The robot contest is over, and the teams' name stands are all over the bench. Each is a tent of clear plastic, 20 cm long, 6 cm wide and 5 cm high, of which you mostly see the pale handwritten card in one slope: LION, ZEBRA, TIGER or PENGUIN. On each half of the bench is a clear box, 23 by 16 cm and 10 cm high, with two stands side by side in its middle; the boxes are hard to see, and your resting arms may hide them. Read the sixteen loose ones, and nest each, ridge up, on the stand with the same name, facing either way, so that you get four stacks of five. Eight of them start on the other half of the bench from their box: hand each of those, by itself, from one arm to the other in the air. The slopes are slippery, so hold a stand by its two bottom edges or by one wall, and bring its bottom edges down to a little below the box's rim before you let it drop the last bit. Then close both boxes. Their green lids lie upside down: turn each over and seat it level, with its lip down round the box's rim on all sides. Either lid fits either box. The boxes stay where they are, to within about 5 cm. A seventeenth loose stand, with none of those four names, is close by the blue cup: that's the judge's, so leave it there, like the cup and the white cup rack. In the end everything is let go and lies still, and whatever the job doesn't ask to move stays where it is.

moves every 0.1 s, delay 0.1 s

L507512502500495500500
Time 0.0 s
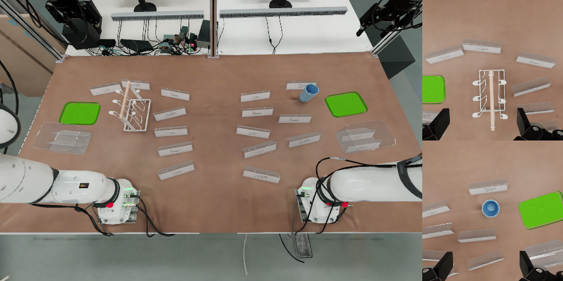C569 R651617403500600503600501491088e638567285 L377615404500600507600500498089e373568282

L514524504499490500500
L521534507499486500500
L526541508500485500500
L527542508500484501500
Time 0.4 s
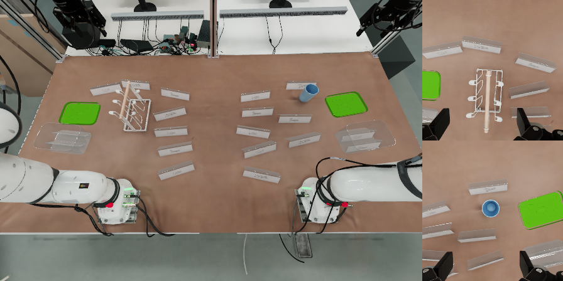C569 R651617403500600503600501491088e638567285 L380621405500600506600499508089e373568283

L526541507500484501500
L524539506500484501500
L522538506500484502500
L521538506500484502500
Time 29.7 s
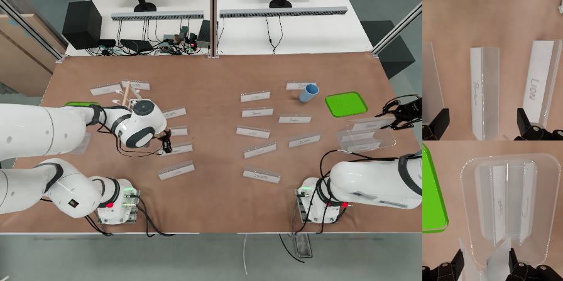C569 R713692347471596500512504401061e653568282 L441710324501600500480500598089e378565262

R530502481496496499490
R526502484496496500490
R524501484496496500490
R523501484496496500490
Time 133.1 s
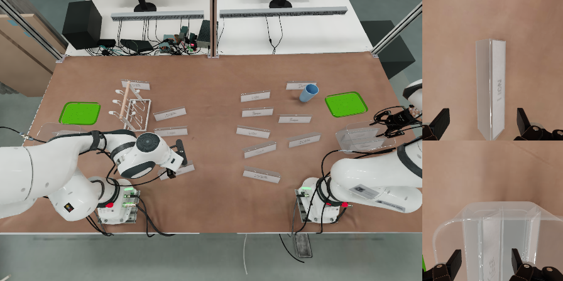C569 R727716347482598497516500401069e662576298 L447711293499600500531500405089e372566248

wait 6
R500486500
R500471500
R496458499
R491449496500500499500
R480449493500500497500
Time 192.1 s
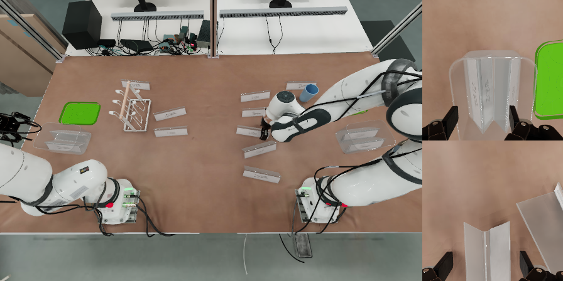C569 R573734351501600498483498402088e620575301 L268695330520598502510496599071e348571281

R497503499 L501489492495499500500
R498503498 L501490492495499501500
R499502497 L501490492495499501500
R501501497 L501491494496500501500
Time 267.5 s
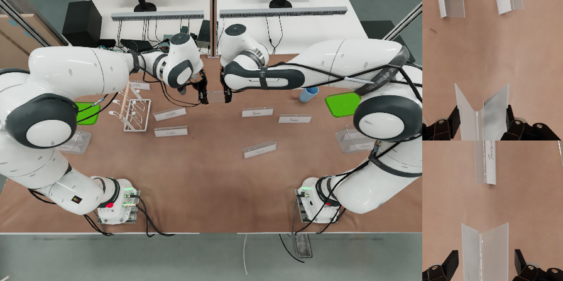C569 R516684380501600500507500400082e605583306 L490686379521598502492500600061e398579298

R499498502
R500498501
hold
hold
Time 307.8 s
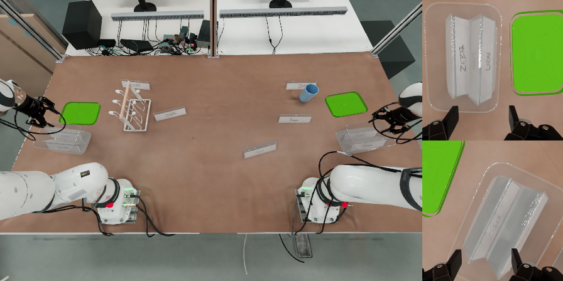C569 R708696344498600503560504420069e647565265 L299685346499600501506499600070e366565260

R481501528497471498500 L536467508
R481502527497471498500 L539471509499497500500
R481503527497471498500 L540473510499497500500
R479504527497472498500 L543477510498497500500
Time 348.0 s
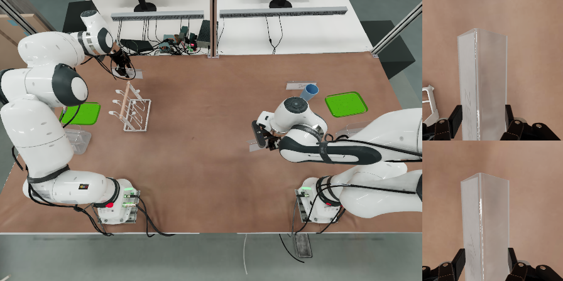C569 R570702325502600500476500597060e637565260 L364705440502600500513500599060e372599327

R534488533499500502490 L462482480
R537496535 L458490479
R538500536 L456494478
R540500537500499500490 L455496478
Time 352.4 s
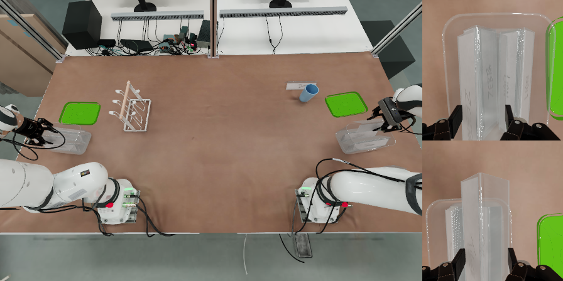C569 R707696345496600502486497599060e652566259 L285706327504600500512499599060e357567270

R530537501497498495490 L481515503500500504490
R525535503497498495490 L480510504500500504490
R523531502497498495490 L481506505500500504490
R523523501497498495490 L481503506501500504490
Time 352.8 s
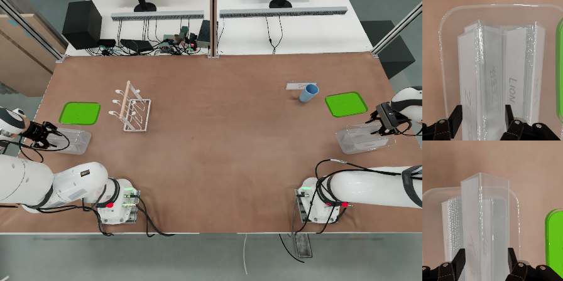C569 R710704345495600502486498599060e652566269 L285711326503600499512501599060e356568274

R523519501498498495490 L482503506501500503490
R522515502499498495490 L482504506501500503490
R522513502499498495490 L481505505501499504490
R522514502499498495490 L481506505500499504490
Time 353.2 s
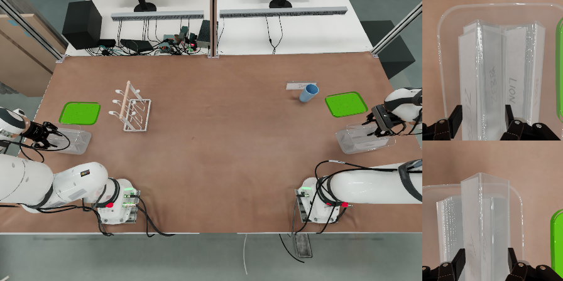C569 R710709345496600501486499599060e651567276 L285712326504600500512500599060e355568274

R522514502499497495490 L481506504500499504490
R522515502499497495490 L481506504500499504490
R521513502498497494490 L481506505500500504490
R521510502498498494490 L481505505501500504490
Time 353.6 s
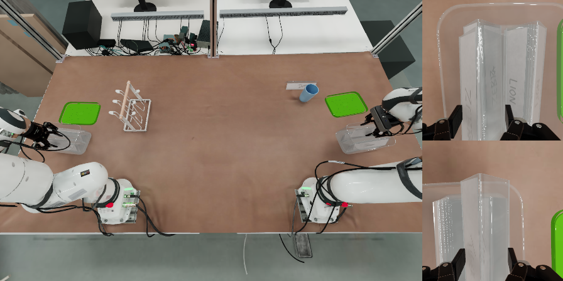C569 R710711345495600502486498599060e650567279 L285713326504600499512500599060e355568275

R522509501498498494490 L482504505501500504490
R522508501498498494490 L482504505500500504490
R522507501498498494490 L482503505500500504490
R522507501498498494490 L484502504500500503490
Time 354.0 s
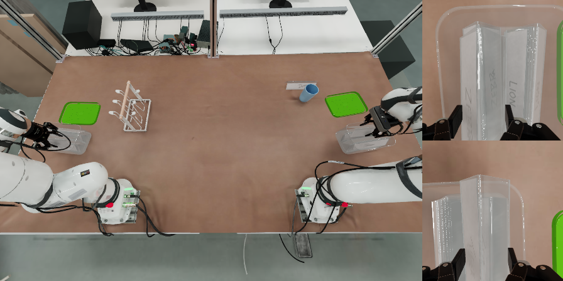C569 R710711345496600502485498599060e650567281 L284713326503600500512500599060e354568276

R519507500498498495490 L487500503
R514507498497499497490 L491499503
R508506496497499498490 L496498503
R503503497 L499497502
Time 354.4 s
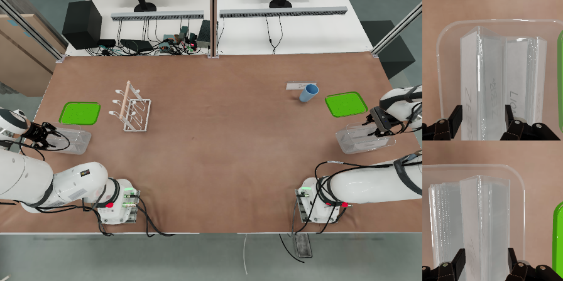C569 R715713346500600501484499599060e649568285 L280714327500600500512500599060e353569278

R500501498 L502498501
R498498499 L503498501
R498497499 L504499500
R498497499 L504499500
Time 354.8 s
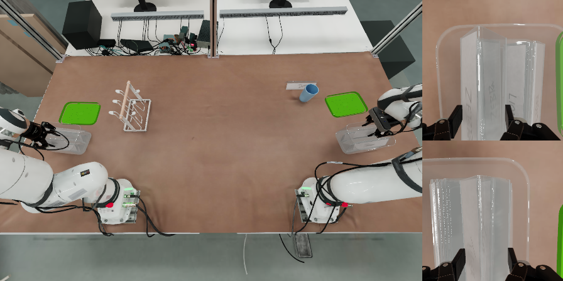C569 R716714346501600499483502599060e649569288 L280714327500600500512500599060e353569278

R497497499 L503499500
R497498500 L503499499
R496498500 L503499499
R496498500 L502498499
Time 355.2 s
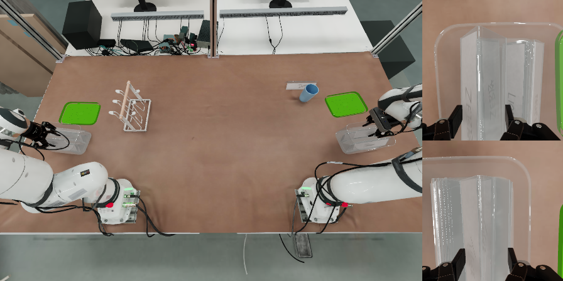C569 R716714346501600499484502599060e649569287 L280714327500600500512500599060e353569278

R496498500 L502498499
R496498500 L501498499
R497498500 L501498500
R497499499 L501498500
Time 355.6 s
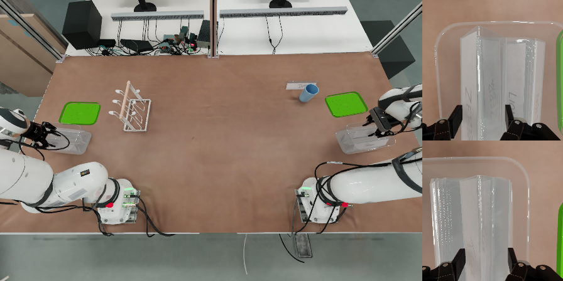C569 R716713346501600499484501599060e649569287 L280714327500600499512501599060e353569278

R497500498 L501498500
R497500497 L501498500
R498501497
R500500498
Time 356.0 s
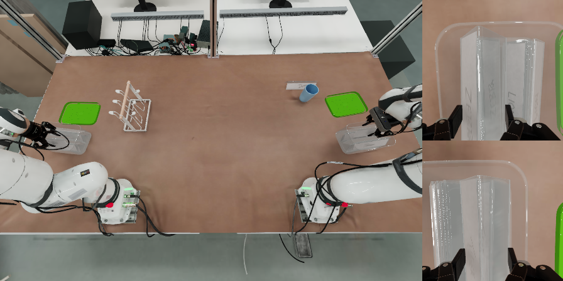C569 R715713346500600500484500599060e649568286 L280714327500600500512500599060e353569278

hold
hold
hold
hold
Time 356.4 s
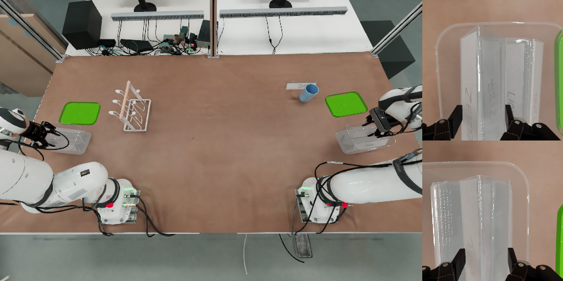C569 R715713346500600500483500599060e649568286 L280713327500600500512500599060e353569278

hold
R501500500500501500514 L501501499500500500514
R501500500500501500509 L500501500500500500510
R501500500500501500509 L500500500500500500510
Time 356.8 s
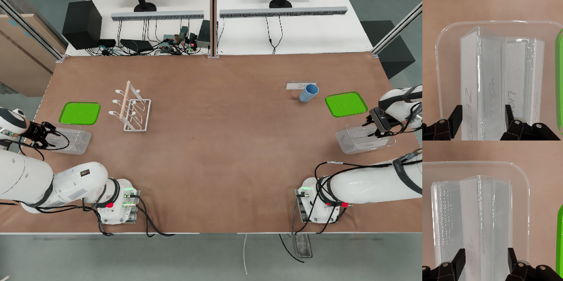C569 R715713346500600500483500599061e649568286 L280714327501600500512500599062e353569278

R501500500500501500507 L499500500500500500506
hold
hold
hold
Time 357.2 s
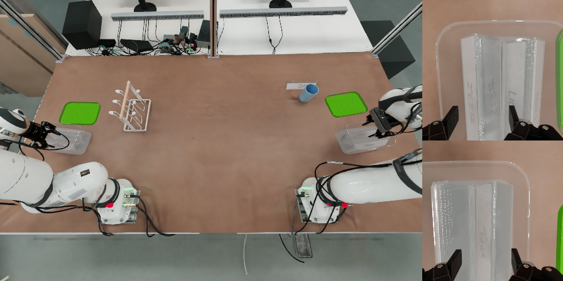C569 R715713346500600500483500599069e649568286 L280714327501600500512500599070e353569278

hold
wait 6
R500486500500502500500 L500486501500501500500
R500472500500504500500 L500473501500503500500
R501463497501512501500 L500465503500511500500
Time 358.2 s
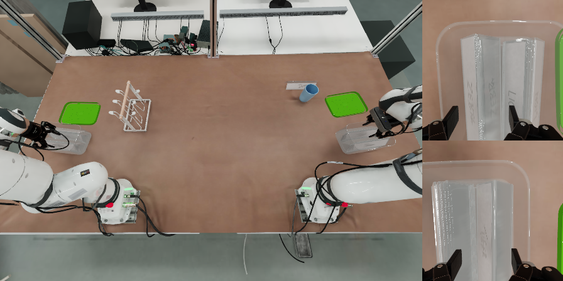C569 R716712345501600498485502599069e650568284 L281713327501600500512500599070e354569277

R500458494502519502500 L499462505500519501500
R500459491503523502500 L498467506499524501500
R501460489503525501500 L498472508498526502500
R500462489502526500500 L498479511498527502500
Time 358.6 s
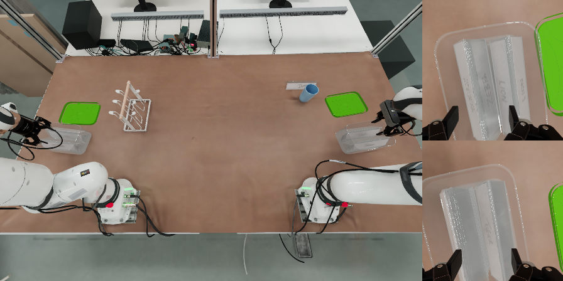C569 R717701343500600498505502600069e651566271 L281703329502600502529497596070e357567270

R499463490501527500500 L498483515497528502500
R499464491500526500500 L498487519497528502500
R500465492500526500500 L498490522497528502500
R501466491500526499500 L498493525497528502500
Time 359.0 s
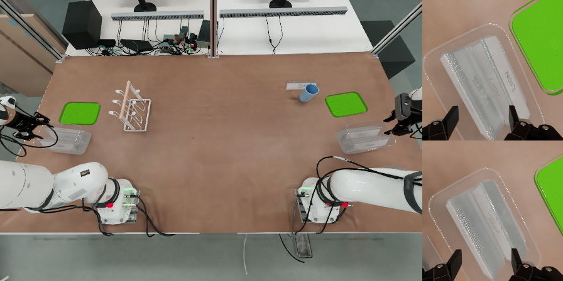C569 R718690340499600500534500594069e651566258 L281697334502600503555496584070e358567268

R501466491499526499500 L498497527496528502500
R501468489499526499500 L497501530496528502500
R502469488499526499500 L496505532496528502500
R503473486499527499500 L495508534496527502500
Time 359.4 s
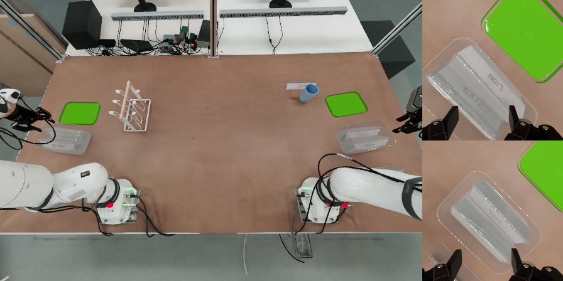C569 R719679336499600500560500580069e648567250 L282694341501600503577497564070e358567270

R503476484499527499500 L495509535496527501500
R504481481499526500500 L496509536497527500500
R504484480499526500500 L496508537497527500500
R506488477499526499500 L496508537497526500500
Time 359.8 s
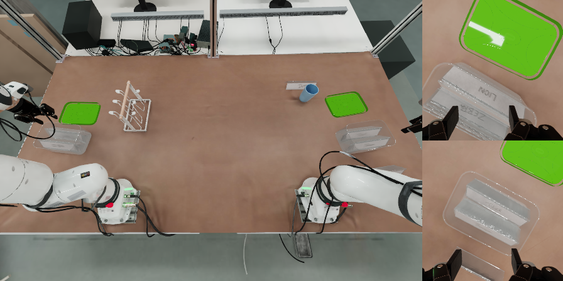C569 R721672331499600501581500559069e645568245 L282694350500600502592499539070e357568276

R506490476499526499500 L497508537497526501500
R506494474499526499500 L497508538497526501500
R506497472499526500500 L498508538497527500500
R506501471499526500500 L498509538497527500500
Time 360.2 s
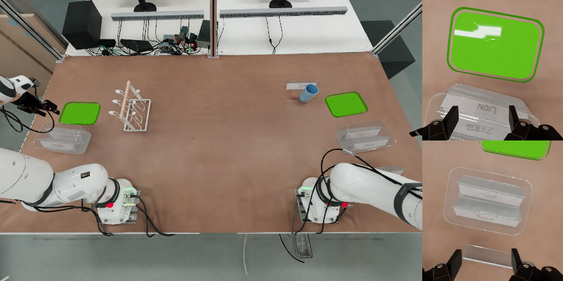C569 R724668322499600501594500533069e642568241 L282694359500600502599500512070e356570282

R505505471499526500500 L497509538497527500500
R504509472498526500500 L497509538498526500500
R502512474498526500500 L497510538498526500500
R501515476499526499500 L497510537498526500500
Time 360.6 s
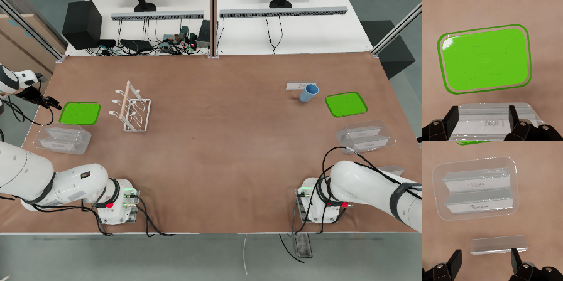C569 R728668313499600501600501504069e639569239 L283693369500600502599500483070e354572289

R501517478499526499500 L497510537497526500500
R502521481499526499500 L497510537497526500500
R503524484500526499500 L497510537498526500500
R503527486500526498500 L496511537498526500500
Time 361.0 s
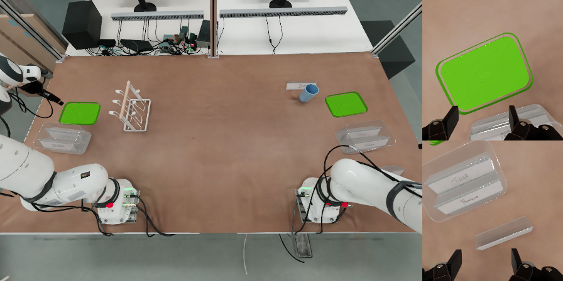C569 R730671304498600500597502474069e636569239 L283693378500600501590500456070e353575294

R504531488499526498500 L496511536498526500500
R504535489499526499500 L496513535498527500500
R505539490498526499500 L496514534498527500500
R506543491498526500500 L496517532498526500500
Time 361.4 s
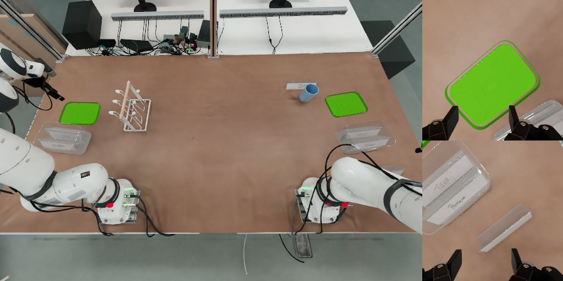C569 R730676299499600502585502448069e635569240 L283693387500600502573501432070e351578299

R507547492498527500500 L496519530498526500500
R507549492498527501500 L497522528498526500500
R506549493498527501500 L497524526498526500500
R506549494498527501500 L497527524498527500500
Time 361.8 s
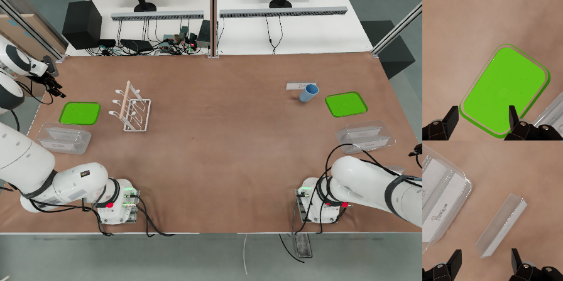C569 R731686296501600502567501426069e637567244 L283695395500600502551502414070e349582304

R505549494499528502500 L496529522498527500500
R505547494499527502500 L496530519498525501500
R505543494499524501500 L495530517498522501500
R505538494499520501500 L495528515498518501500
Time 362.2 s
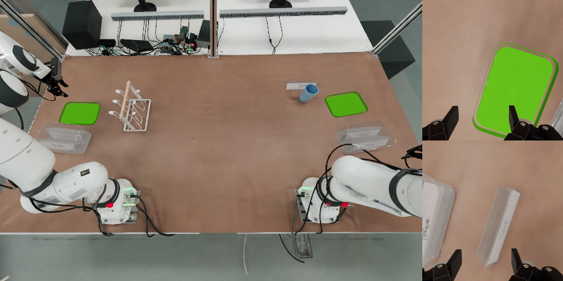C569 R732697294500600501544501410069e642566251 L284700400502600501526501403070e346585308

R503529497499513501500 L494523512498512502500
R503525497499511501500 L494522510499510502500
R503523498499510500500 L494521509499510503500
R503522498500510500500 L494521508499509503500
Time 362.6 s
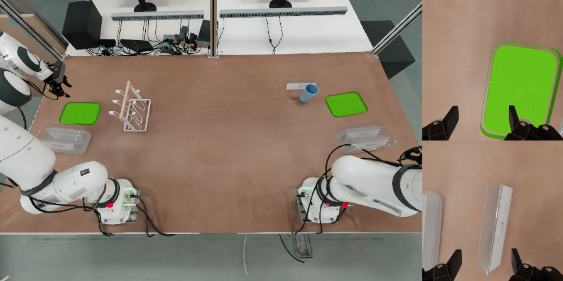C569 R733702292500600501530501405069e645565256 L284704402503600501513501401070e345588310

R502523497500509500500 L494521507499509503500
R501523497499508500500 L494521507498508503500
R501523497499508500500 L494521507498508503500
R501522497499508500500 L493521507498508503500
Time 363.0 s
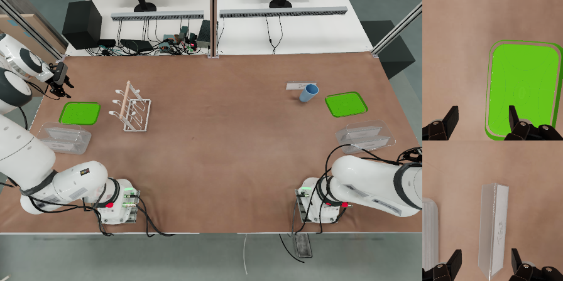C569 R734705292500600501522501402069e647565258 L284706402503600501504501400070e344589311

R501520498499506501500 L493519506498506503500
R501517498499504501500 L492517505498504503500
R502515498 L493515505498502503500
R503513499 L493514505498502504500
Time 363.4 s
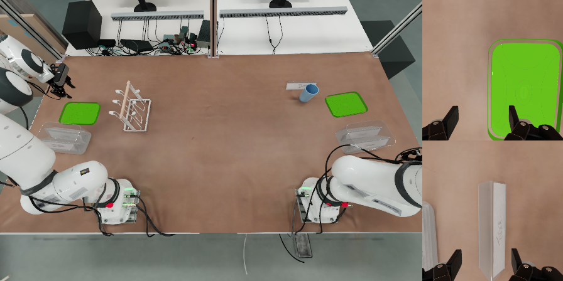C569 R733707291500600501517501401069e649566260 L284707403503600501500501400070e343590312

R503512499 L494513504498502504500
R503512499 L494514504498501503500
R502511499 L495513504
R501509499 L496510504
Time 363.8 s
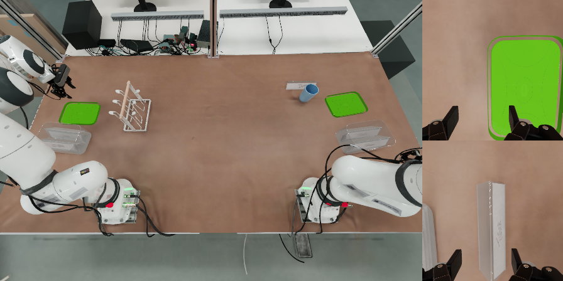C569 R734709291500600501515501401069e650566261 L284709403502600500498500400070e343591312

R501505501 L497505503
R501501502
R501498503 L500497500
R501496502 L501496498
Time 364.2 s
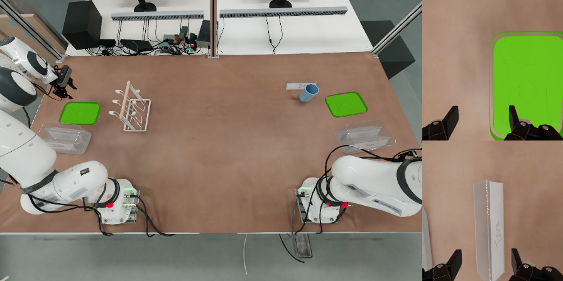C569 R734711291499600500515500401069e652566264 L282712404500600499498499400070e342593314

R501496501 L502497497
R500497500 L502498497
R499497500 L502498497
R498498500 L502498497
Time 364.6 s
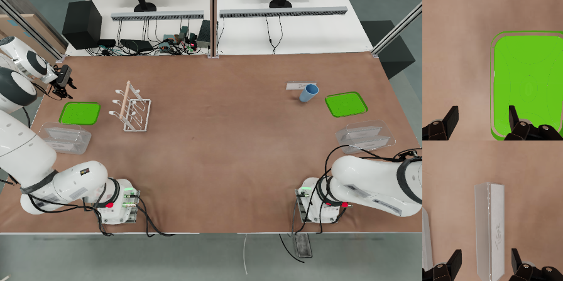C569 R735711291500600500516500401069e652566264 L282711405500600500499500400070e342593314

R498498501 L502498497
R498498501 L502498497
R498498501 L502498497
R498498501 L502499496
R498498501 L502499496
R498498501 L502500496
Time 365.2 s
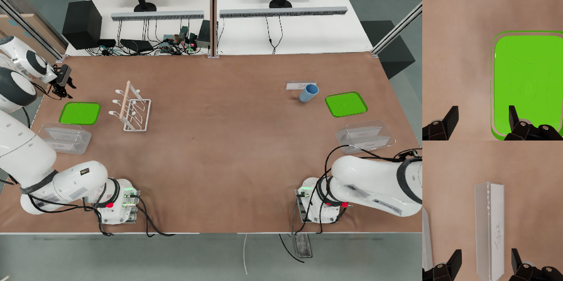C569 R734711291500600500516500401069e652566264 L282711405500600500499500400070e342593314

R498498501 L502500497
R499498501 L501500498
R499498501
hold
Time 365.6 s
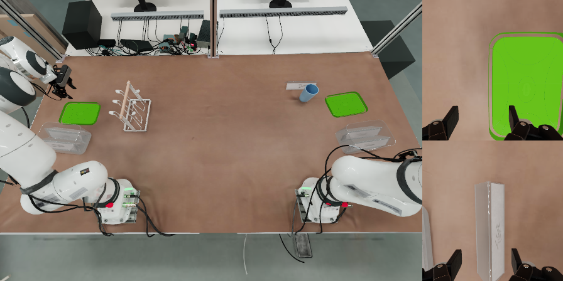C569 R734710291499600500516500401069e652566264 L283711404501600499499499400070e342592314

hold
hold
hold
hold
R500515499500500499519 L501513500500501500466
